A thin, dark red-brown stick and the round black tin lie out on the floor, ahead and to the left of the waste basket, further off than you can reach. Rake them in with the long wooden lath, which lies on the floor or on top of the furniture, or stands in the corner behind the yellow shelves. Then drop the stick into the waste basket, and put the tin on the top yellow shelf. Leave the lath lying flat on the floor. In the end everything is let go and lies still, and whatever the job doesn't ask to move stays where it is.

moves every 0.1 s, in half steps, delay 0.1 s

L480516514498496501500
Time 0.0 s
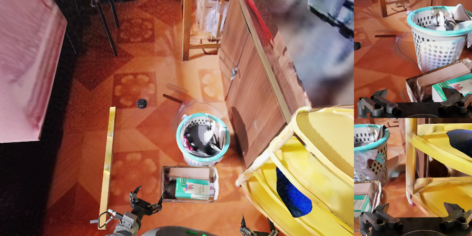C560 R579754284508556583599501490097e566682136 L474756310530558576592504461097e416681175

L458534528498492501500
L446542536497490503500
L465528520498494501500e480510524
L468526521498494501492e477508526
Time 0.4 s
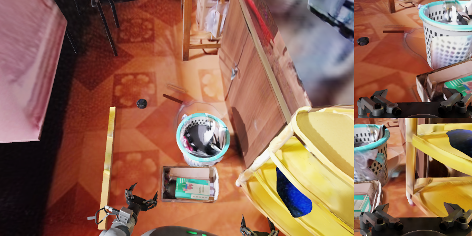C560 R579754284508556583599501490097e566682136 L467761315526559577594504466097e417684178

L457536526496492502492
L449542532496490502494
L465526520498494501500
L465526520498494501500
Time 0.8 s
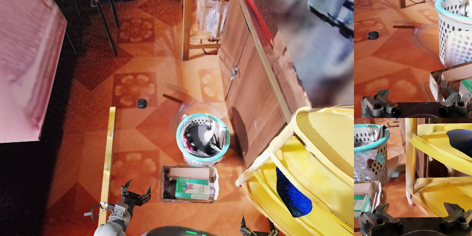C560 R579754284508556583599501490097e566682136 L459767320521560577596504471089e415688183

L453532528498492501500
L442538536496490502500e491520533
L465524520496494502500e489510523
L464522521498494501492
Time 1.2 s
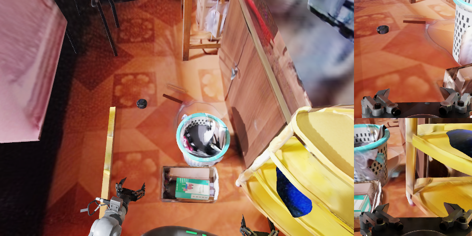C560 R579754284508556583599501490097e566682136 L451773326517561577597503476089e415691187

L454532525497490499492
L439538535496488502494
L463524519498494501500
L463522519498494501500
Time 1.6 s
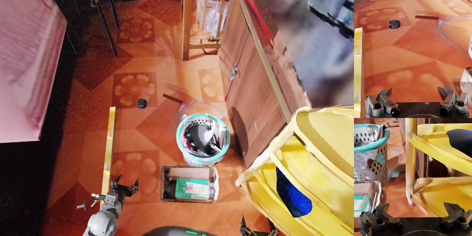C560 R579754284508556583599501490097e566682136 L443778331512563577598503482081e415694192

L452530524496490500500
L439534535496488500500
L463522519497494499500
L462524518497494499492
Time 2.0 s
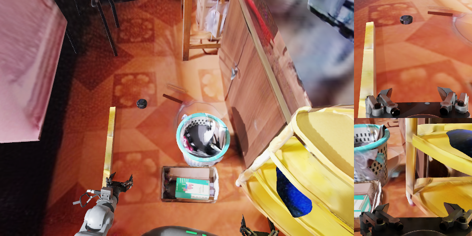C560 R579754284508556583599501490097e566682136 L434783336508564576599502488081e415697197

L452530524496490500492
L435534532496488502494
L460522518498494501500
L459522517497492499500
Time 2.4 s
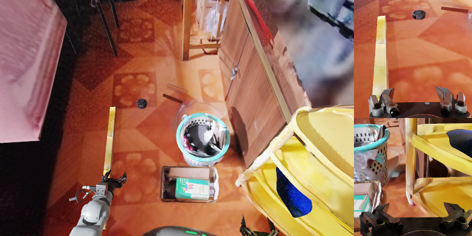C560 R579754284508556583599501490097e566682136 L425789341504566575600502493074e415700203

L450526525497490497500
L441528529496488500500
L458522515496492500500
L470518512497494499492
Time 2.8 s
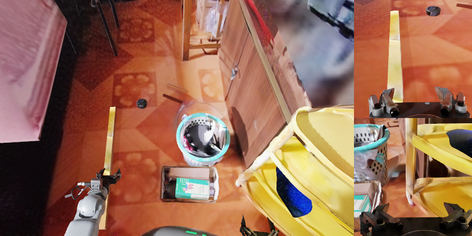C560 R579754284508556583599501490097e566682136 L416793346500567574600501500073e416702208

L468516512497494499492
L469514514497494499494
L474512510497494499500
L479510507
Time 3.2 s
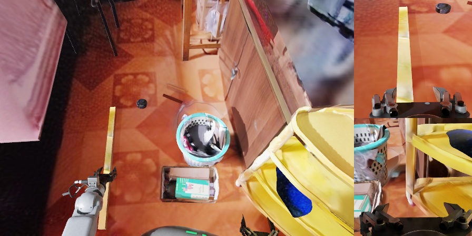C560 R579754284508556583599501490097e566682136 L410796348497568573600500504066e416703212

L481508507
L483506506500496500500
L485506505
L487506506499496498500
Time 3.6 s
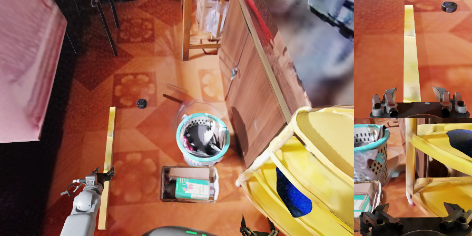C560 R579754284508556583599501490097e566682136 L407798349496569572600500506065e416704214

L486508504
L491502504
L495500503
hold
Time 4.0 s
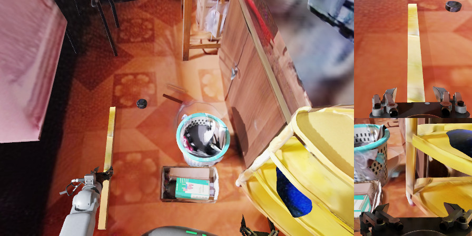C560 R579754284508556583599501490097e566682136 L405799350495569572600500507065e416704215

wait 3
L503516488
L507530477498502501500
L511530475
L509530485
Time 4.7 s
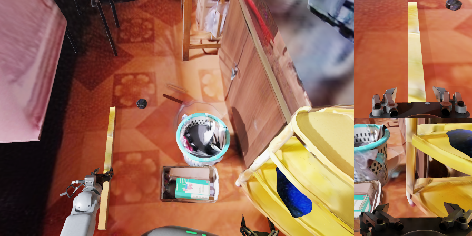C560 R579754284508556583599501490097e566682136 L405801348495569572600500507065e416705215

L505528496
L505530496
L506520495
L506516495
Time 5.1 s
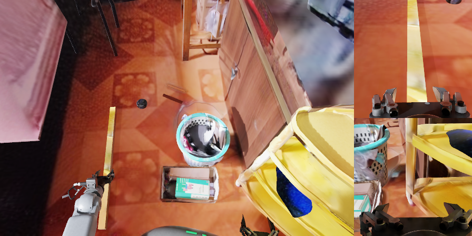C560 R579754284508556583599501490097e566682136 L405806347495570572600500507065e417705217

L505516497
L505518497
L505518497
L505520497
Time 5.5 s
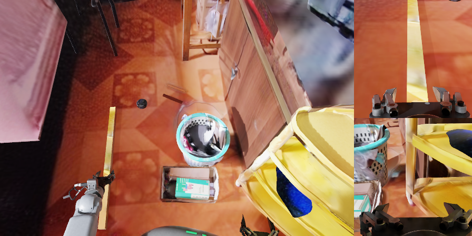C560 R579754284508556583599501490097e566682136 L405809347495570572600500507065e418706218

L505514497
L506510495500500500460
L507504497500500500460
L505504497500502500460
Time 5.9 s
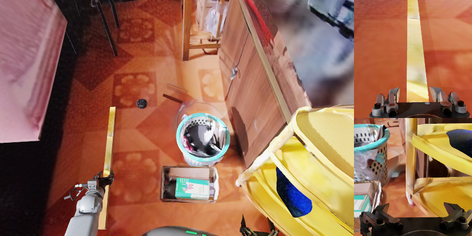C560 R579754284508556583599501490097e566682136 L406810347495569572600500507044e418706219

L504502498500502500466
L504502498500500500467
L504502498500500500468
L504502498500500500468
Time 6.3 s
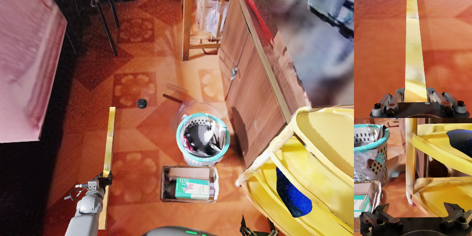C560 R579754284508556583599501490097e566682136 L406811347495569572600500507034e418706218

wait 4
L502472499
L502442499
L495416509
L491404519
L491424542505510515490
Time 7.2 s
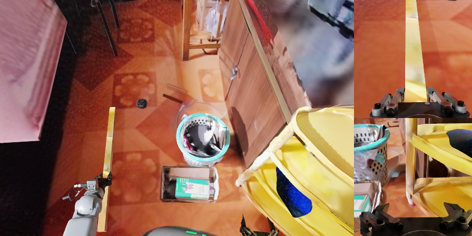C560 R579754284508556583599501490097e566682136 L407803344496571570600499507033e416704214

L489450558504518529490
L493460567504520533490
L496464563503518534490
L495464562503518534490
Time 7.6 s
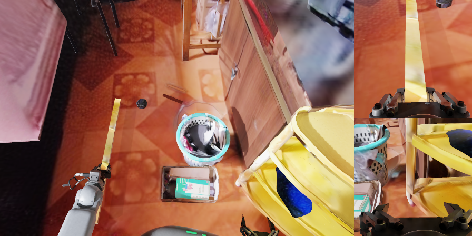C560 R579754284508556583599501490097e566682136 L406794353490569571598519495033e412702218

L496462563503518534490
L496460563503518534490
L498458563504518533490
L498456563504518533490
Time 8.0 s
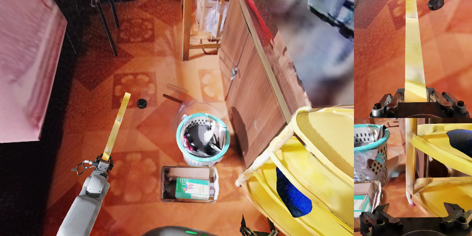C560 R579754284508556583599501490097e566682136 L407789364484566573589542482033e408701227

L497456561503518534490
L498452563505518535490
L500450562505518535490
L504452560505516535490
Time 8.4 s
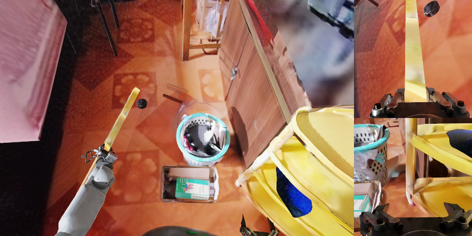C560 R579754284508556583599501490097e566682136 L408782375478561576573562471033e405700236

L504450562505516535490
L506448561507516534490
L504446560507516534490
L505448559505516535490
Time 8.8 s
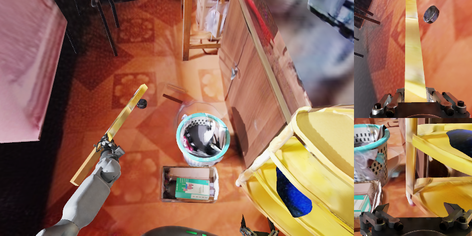C560 R579754284508556583599501490097e566682136 L411774386474553580552578465033e404698246

L507446558505518535490
L509444558507518534490
L510446555507516534490
L512446554507516534490
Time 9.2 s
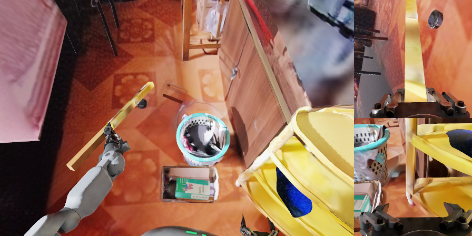C560 R579754284508556583599501490097e566682136 L414766396472545585526589462033e404695255

L512444554507518534490
L509442553507518534490e504492529
L509442553507518534490e507494525
L511444552508516532490
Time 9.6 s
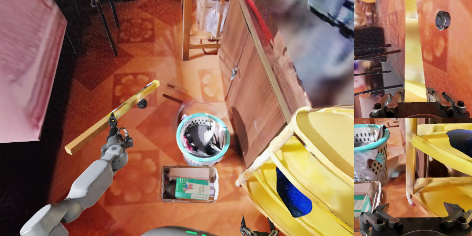C560 R579754284508556583599501490097e566682136 L418757405475535590497593463033e404692262

L513440551509518533490
L508438551509518533490
L508438551509518533490
L508434551509518533490e499486522
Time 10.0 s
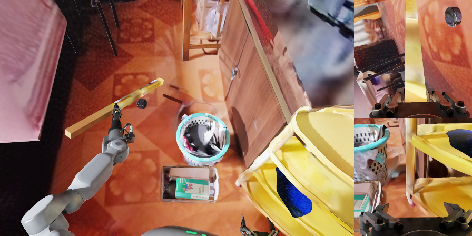C560 R579754284508556583599501490097e566682136 L422748415480526595471591469033e404689268

L504432551508518532490e499488518
L499432551507518530490
L499426551508518532490
L496428548506518532490
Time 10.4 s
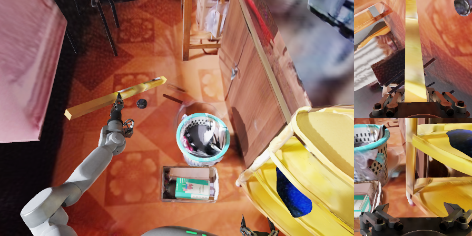C560 R579754284508556583599501490097e566682136 L426737424490519598447582479033e404685273

L499432547506518532490
L499432545506518532490e491474519
L500434542504520533490e491472518
L498436538502518532490
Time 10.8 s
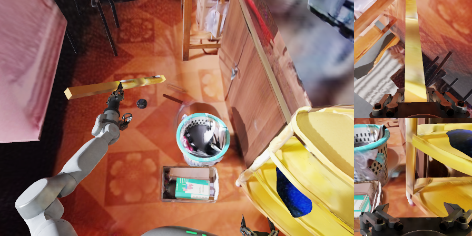C560 R579754284508556583599501490097e566682136 L429727432501516599426567490033e402679278

L498432538504518531490
L506438537501518530490
L507446534499518531490
L508448532499518531490
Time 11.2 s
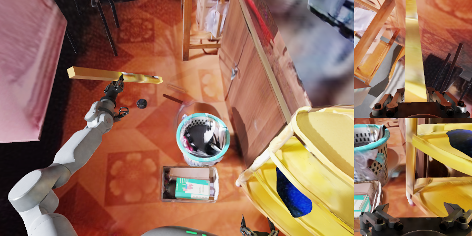C560 R579754284508556583599501490097e566682136 L431718439512519597412547501033e400672282

L508450527499518531490
L510456526496518530490
L512458525496518530490
L510464522497516528490
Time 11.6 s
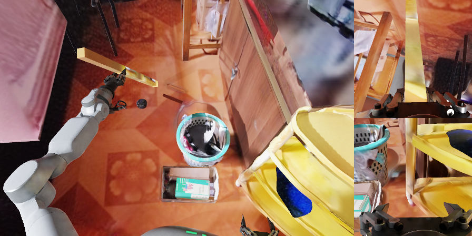C560 R579754284508556583599501490097e566682136 L436712443521527594404526514033e400666287

L508470516496512524490
L506476513496508520490
L500476509500504509490
L500478509501504506490
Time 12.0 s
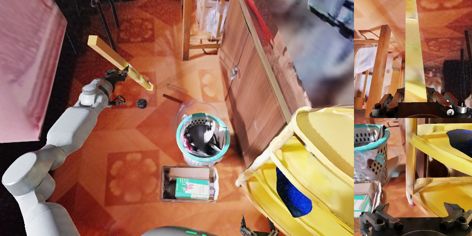C560 R579754284508556583599501490097e566682136 L439709445524535591403511521033e401661291

L503484507499506512490
L505478511498506514490
L511478510498508514490
L509480509500506509490
